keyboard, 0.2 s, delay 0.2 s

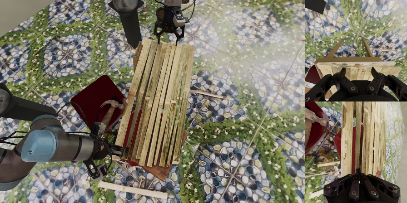R -134 580 -49, 53 84 -11, 82 -55 -16, 0. L 62 583 486, -7 88 -48, 99 -1 -16, 88. Camera 600, -3 96 28, 100 3 0

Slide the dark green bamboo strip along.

R> d1 r6 L> s1
